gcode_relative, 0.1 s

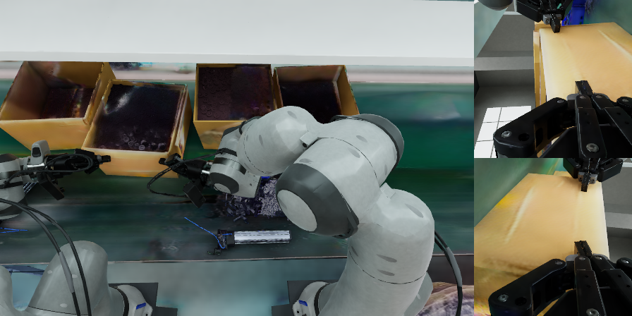R 440 206 134, 36 91 -20, 3 20 98, 0. L 452 399 130, 23 -97 -11, -3 10 -99, 0. Camera -8 -11 942, 50 -4 -87, -2 -100 3

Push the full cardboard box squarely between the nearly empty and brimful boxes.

T1 G91 G1 X3.1 Y-1.5 Z3.1 A-0.2 B0.1 C0.0 S0.3
T2 G91 G1 X3.2 Y-0.4 Z3.0 A0.0 B0.0 C0.0 S0.0
